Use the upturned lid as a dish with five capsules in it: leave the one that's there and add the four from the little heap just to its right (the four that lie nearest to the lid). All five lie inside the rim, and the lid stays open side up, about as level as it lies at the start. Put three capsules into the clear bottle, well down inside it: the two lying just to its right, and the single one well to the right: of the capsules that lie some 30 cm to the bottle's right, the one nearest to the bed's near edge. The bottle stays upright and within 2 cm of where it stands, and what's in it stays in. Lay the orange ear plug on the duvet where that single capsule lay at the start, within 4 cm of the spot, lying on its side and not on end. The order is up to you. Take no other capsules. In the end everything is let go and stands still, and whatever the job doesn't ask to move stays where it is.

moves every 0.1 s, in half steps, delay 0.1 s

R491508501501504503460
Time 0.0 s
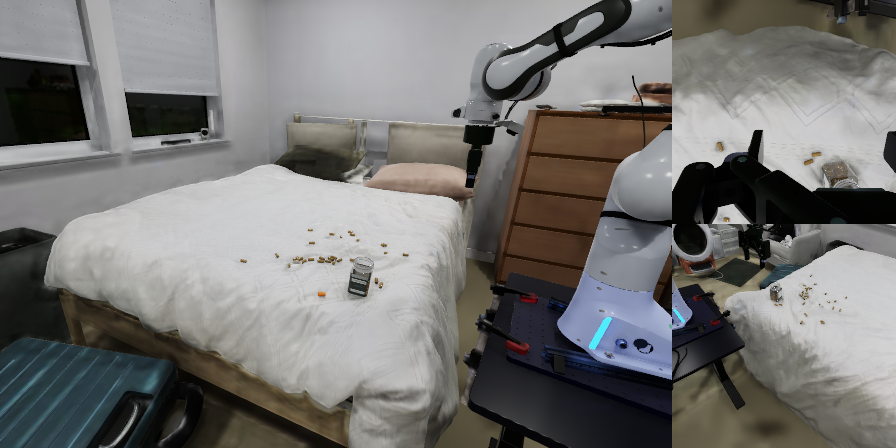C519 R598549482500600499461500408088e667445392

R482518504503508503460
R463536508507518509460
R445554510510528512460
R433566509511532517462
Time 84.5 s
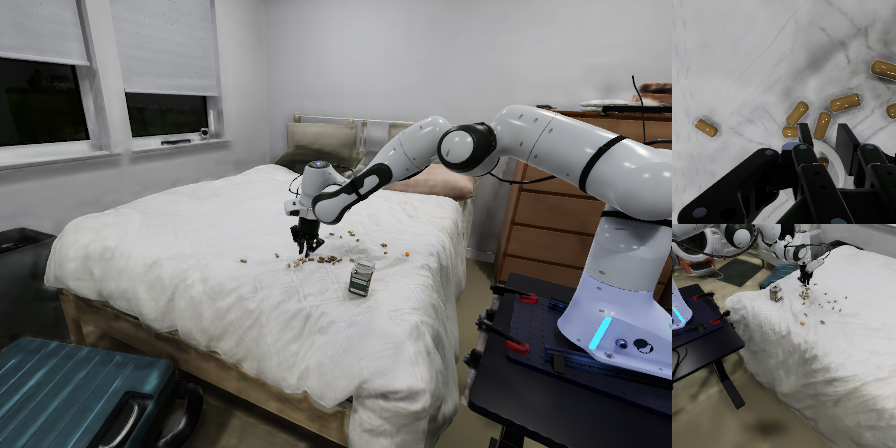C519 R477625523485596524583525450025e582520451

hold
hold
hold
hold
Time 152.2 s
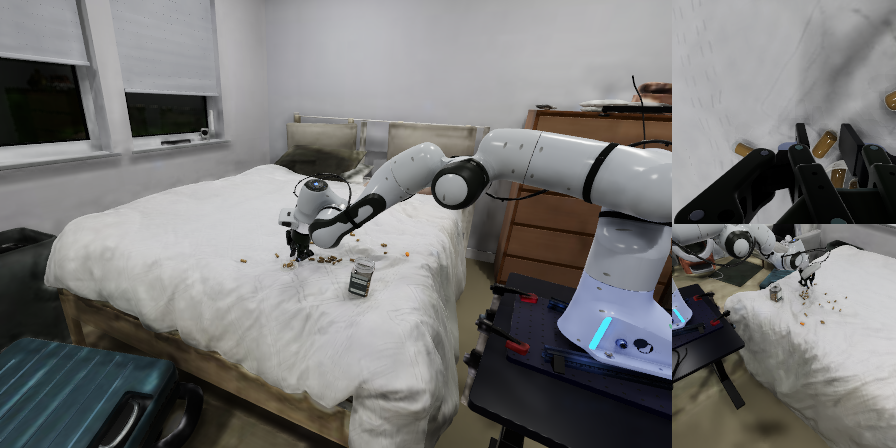C519 R468632528476588541566545440030e579536445

R504504495
R504504495
R504504495
R504504495
R504504495
R504508495
R504512495
R504512495503498499471
R504512495503498499471
R504512495503498499473
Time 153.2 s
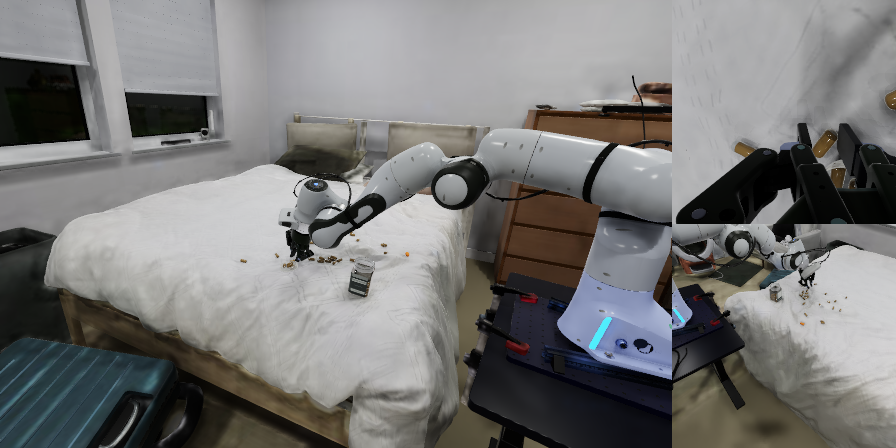C519 R468632528476588541566545440027e578536445

R504508500502498501483
R503504503504498501490
R503504503504498501490
R503504503504498501490
R503504503
R503504503
R503504503
R503504503
R505490504
R507476505
R506462500499506504490
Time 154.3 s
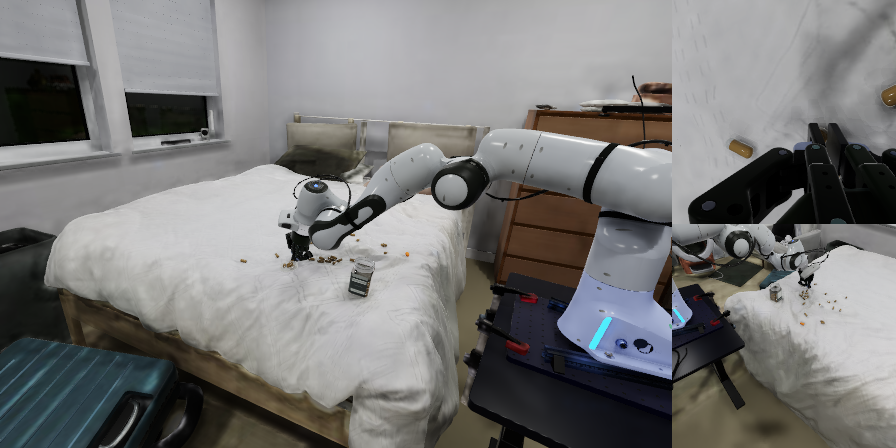C519 R468633527476588540567545441011e578535445

R507446498493514506490
R505440491488528510490
R502438484483540517490
R501446475478546520490
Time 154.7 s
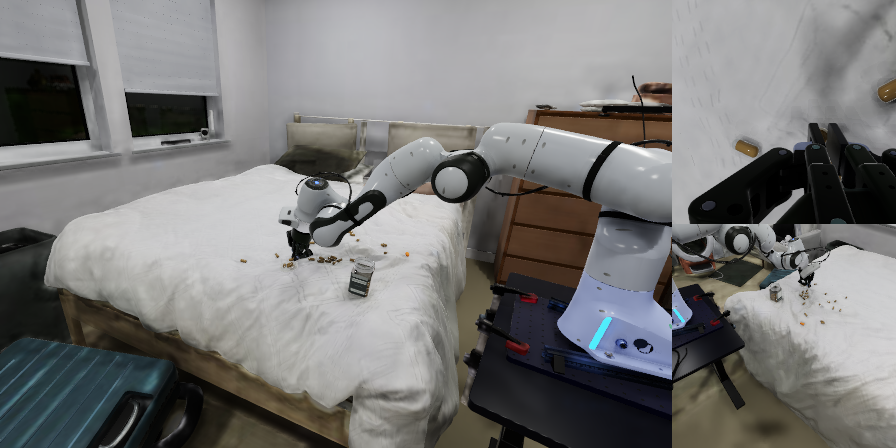C519 R469631527476589540563545437011e578532445

R501456468475548521490
R500464466475550521490
R500468466475550521490
R498470465475550521490
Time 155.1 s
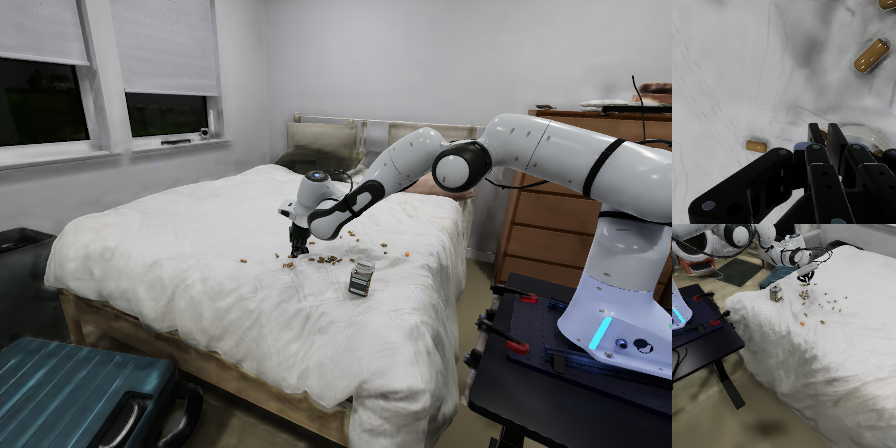C519 R468627524476590535540542419010e577525445

R497468467475550521490
R497468469475550521490
R497468469475550521490
R495468468475550523490
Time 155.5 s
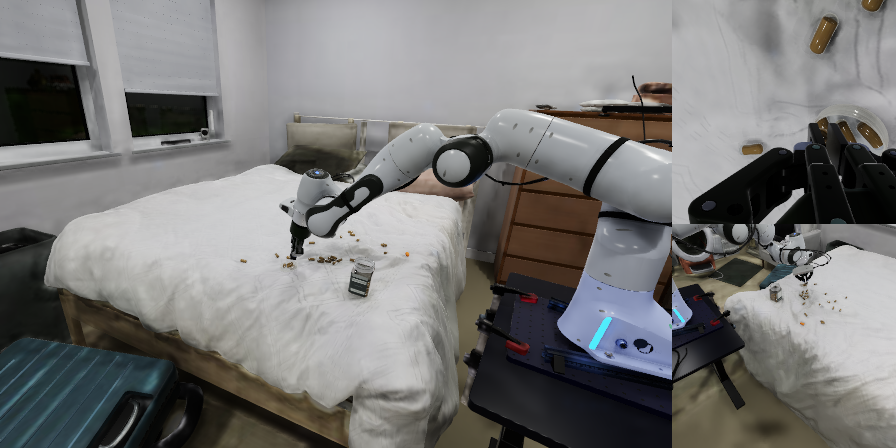C519 R467627520475592531519536408010e577523444

R495468468475550523490
R493466468476550523490
R495466466476550523490
R495466468477548521490
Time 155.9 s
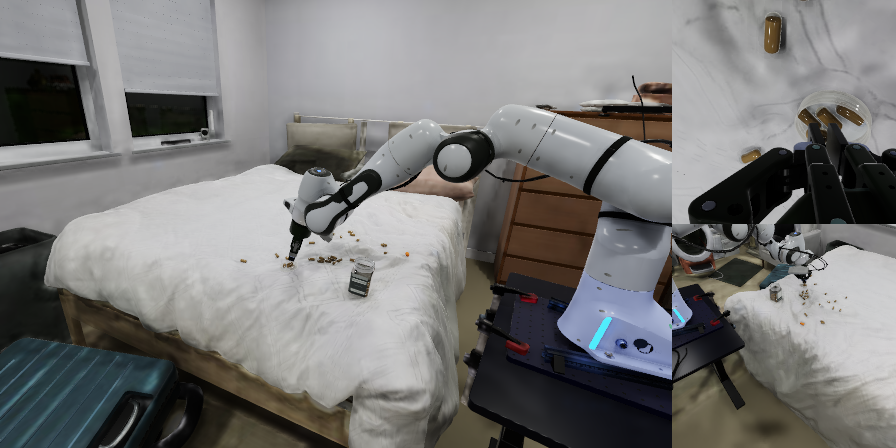C519 R466626516473593525490523403010e576520443

R497468469478544520490
R498468478484530513490
R498472482490524511490
R497476486491520512490
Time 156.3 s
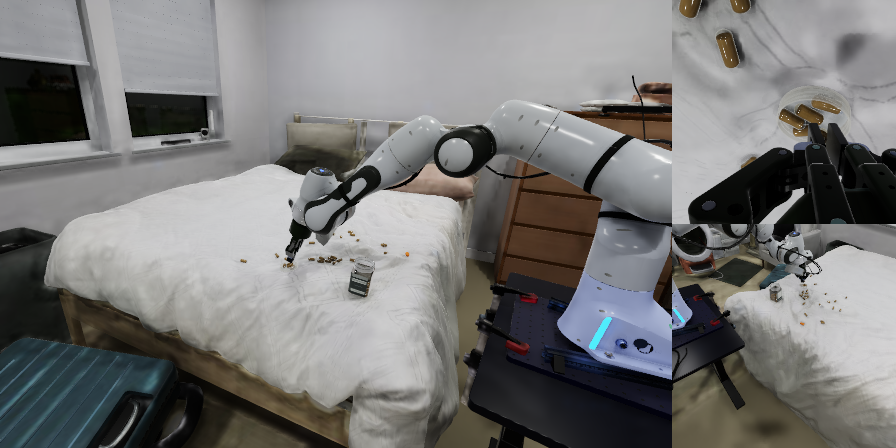C519 R466626512470593522471513405010e576517443

R495482490495516509490
R494488493495510507490
R493488495498506506490
R492486499498506506490
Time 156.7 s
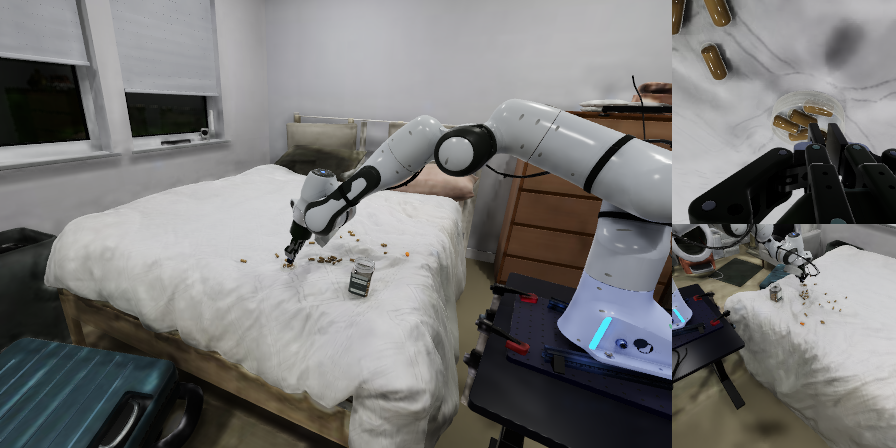C519 R466627511470593521465510407010e576517442

R492484499498504506490
R492484499500504506490
R492482499500504504490
R491482501500504504490
R489482500500504504490
R489482500500504504490
R489482500500504504490
R491482501500504504490
R491482501500504504490
R491482501
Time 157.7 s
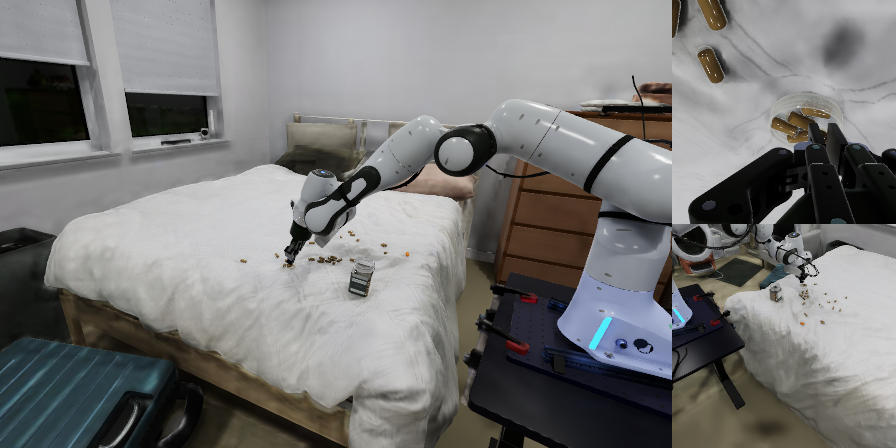C519 R466627511470593521464509407010e576517442

R493482502
R493482502
R493482502
R493482502
R493482502
R495484502
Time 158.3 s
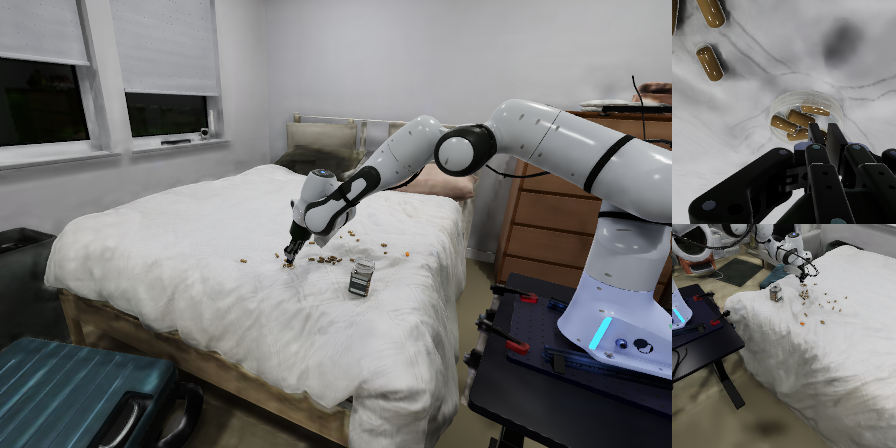C519 R466627511469593521463509407010e576517442

R497488501
R500492500
R503496499
R503496499
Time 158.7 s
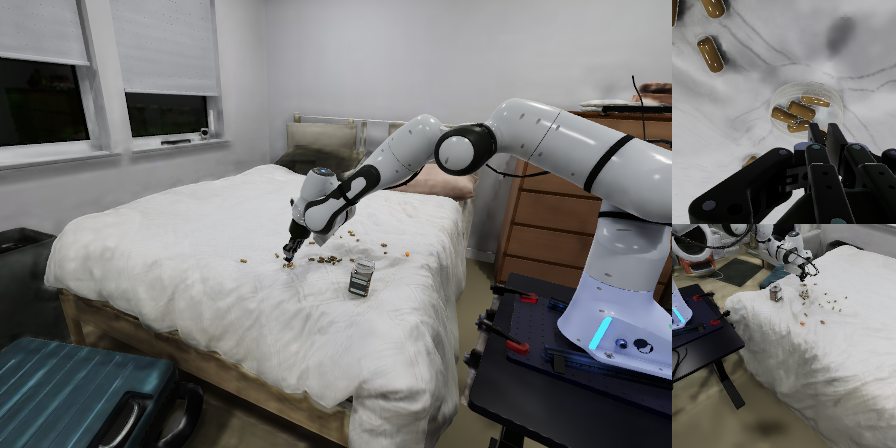C519 R465625511468592522463509408010e576516442

R503498499
R503498499
R503498499
R503498499
R503502497
R501508496
R502512494
R502516494
R501516496500500500514
R502514501500500500511
R501510503500500500511
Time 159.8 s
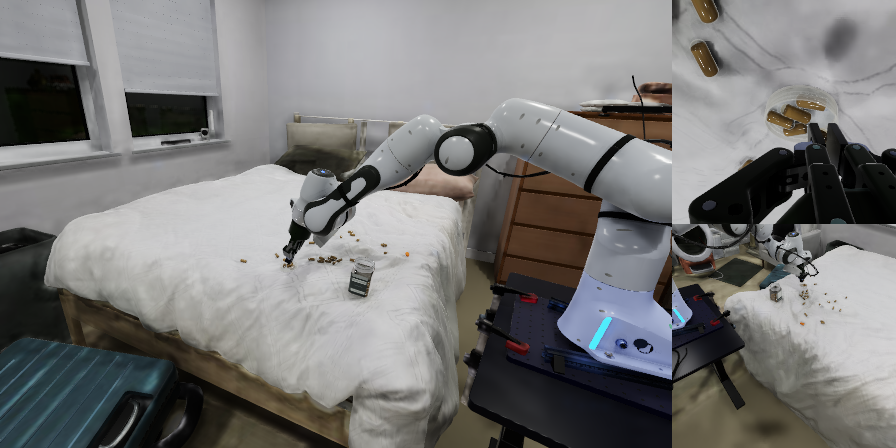C519 R465626510468592521463508408014e576516442

R499510502
R499510502
R499510502
R499510502
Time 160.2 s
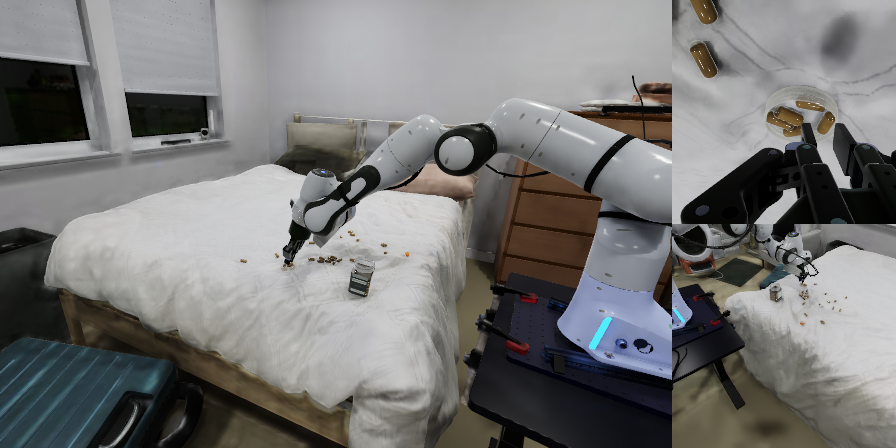C519 R465626510468593521463508408021e576516442

R499510502
R499508502
R499506504
R497502503
R496490505
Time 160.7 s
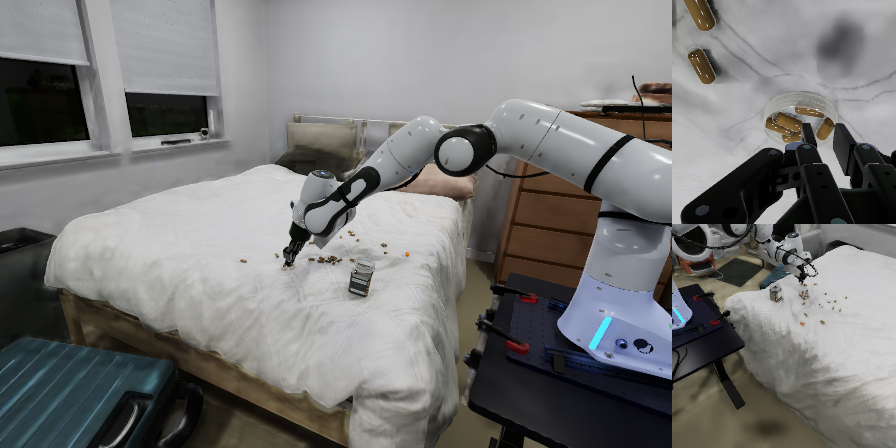C519 R465627510469593521463508408021e576517442

R496478505
R501446503501500503530
R509416499500500500531
R524392494498502499528
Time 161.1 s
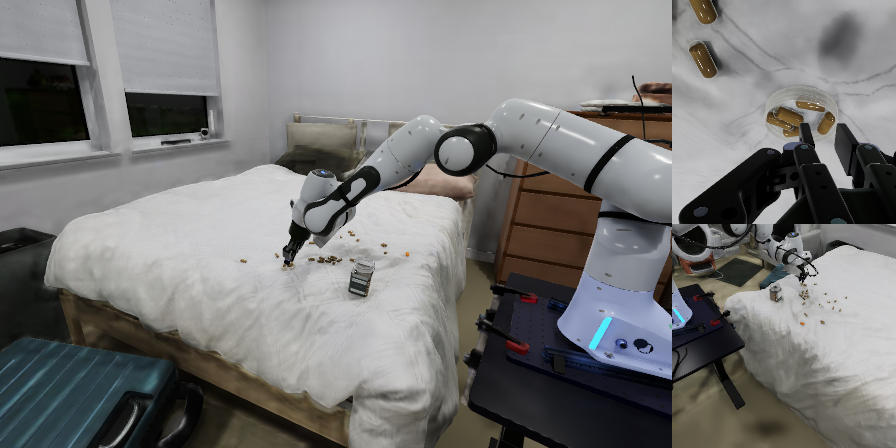C519 R464625510468592521463508408028e576515442

R539380487497502497519
R550392480496502494509
R555406478494502493500
R554434480495502492500
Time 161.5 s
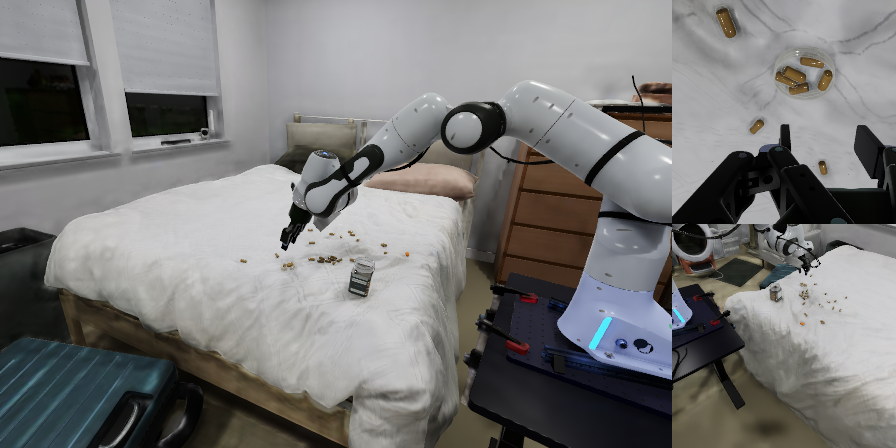C519 R465610511466591522462508408052e578504441

R550456480495500492500
R540476483496500492500
R533488486496500492500
R526492488496500494500
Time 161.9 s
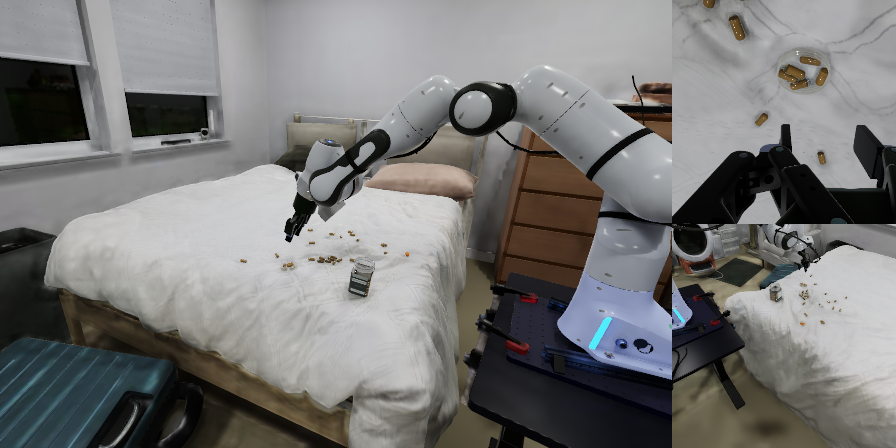C519 R468604509467592522461508408051e580495440

R522492491498500495500
R520490492
R517488494
R515488495
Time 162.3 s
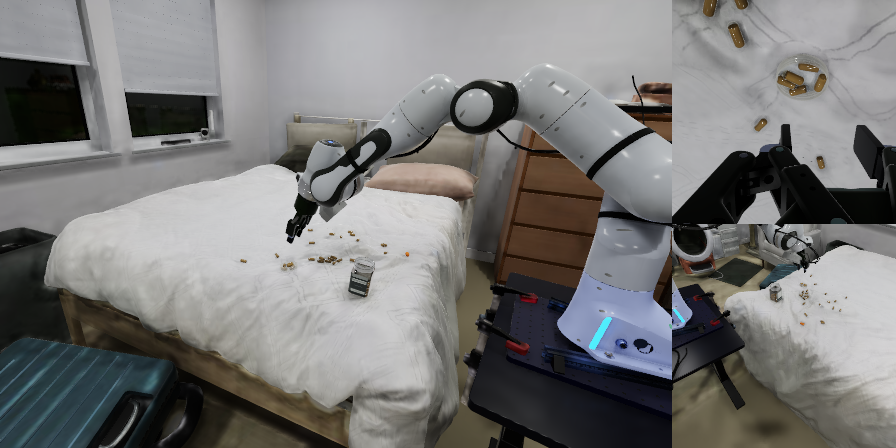C519 R469604509468592521461507408051e580495440

R515488495
R515488495
R515488495
R515488495
R515488495
R514488497
R512492496
R510496497
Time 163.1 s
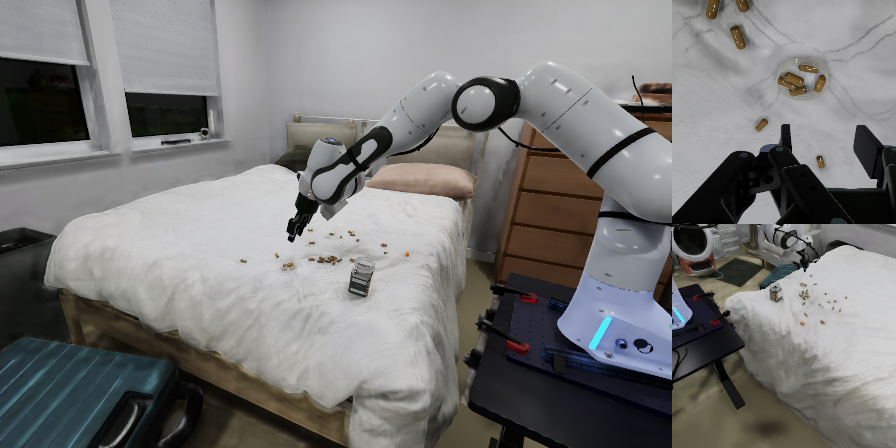C519 R470603508468592521461507408051e581493439

R505500498
R504502500
hold
hold
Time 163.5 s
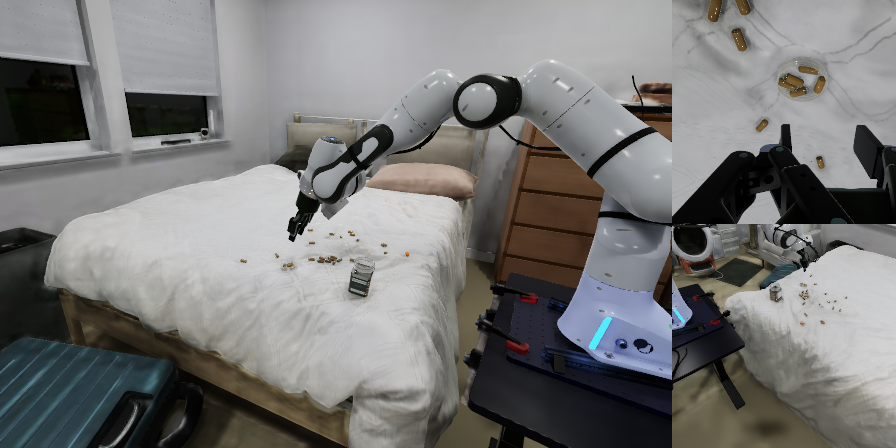C519 R471603508469593521461507408051e581492439

hold
hold
hold
hold
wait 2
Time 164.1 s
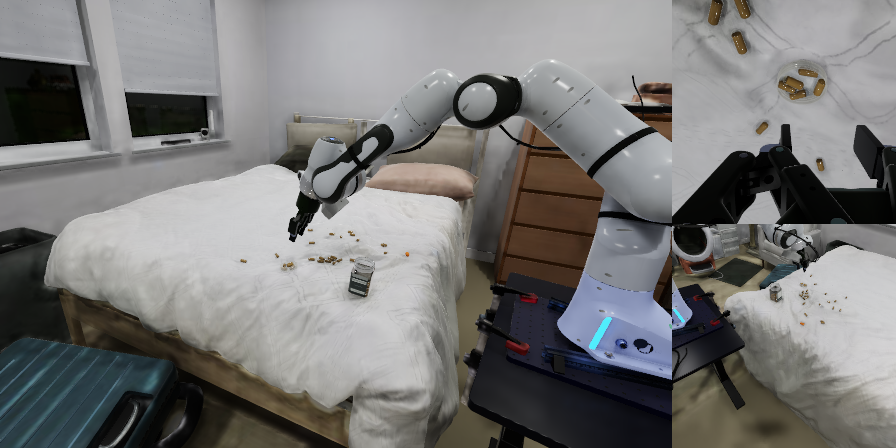C519 R471603508469593520461507408051e581492439

hold
hold
hold
hold
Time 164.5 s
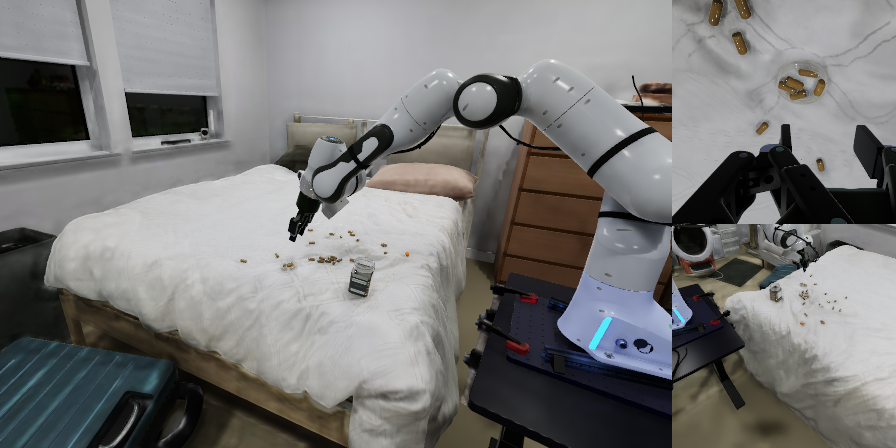C519 R471603508469593520461507408051e581492439

done
